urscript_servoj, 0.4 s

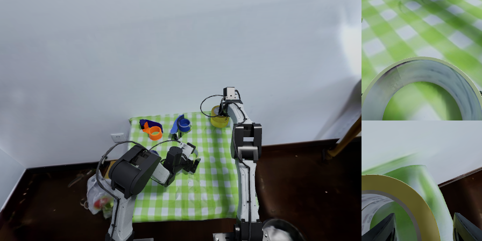R joints -5 145 128 -34 10 12, 635 -306 80, 60 -22 -77, -35 -94 0, 51. L joints -34 119 45 46 5 3, 392 -63 26, 67 -57 -48, -65 -76 -1, 97. Camera -121 -11 829, 69 -1 -72, -6 -100 -4
servoj([-0.0923, 2.5345, 2.2391, -0.5954, 0.1682, 0.2029]) # right
rq_move(122) # right
servoj([-0.5916, 2.0801, 0.7772, 0.8046, 0.0914, 0.0585]) # left
rq_move(2) # left

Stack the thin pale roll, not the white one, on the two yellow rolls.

servoj([-0.0868, 2.4911, 2.2175, -0.6186, 0.1717, 0.2073]) # right
rq_move(119) # right
servoj([-0.5853, 2.0095, 0.7365, 0.7722, 0.0954, 0.0609]) # left
rq_move(0) # left
